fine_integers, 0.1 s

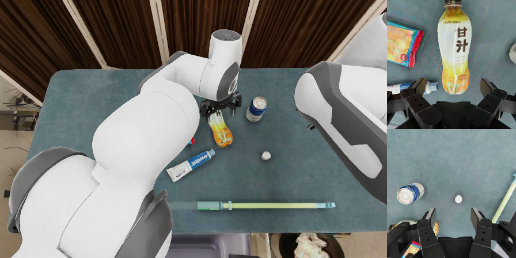R 511 -313 290, 1 -1 -100, -91 -42 -1, 54. L 571 -80 129, -22 -6 -97, 36 -93 -3, 85. Camera 220 -12 859, 38 3 -93, 7 -100 -1
51137,-31288,29006,26458,-16869,309,5401,57131,-8049,12882,30534,5762,-3499,8494

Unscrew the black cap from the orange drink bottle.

50103,-30802,30621,26227,-17385,37,5434,57237,-8963,12986,30002,6302,-3907,8500
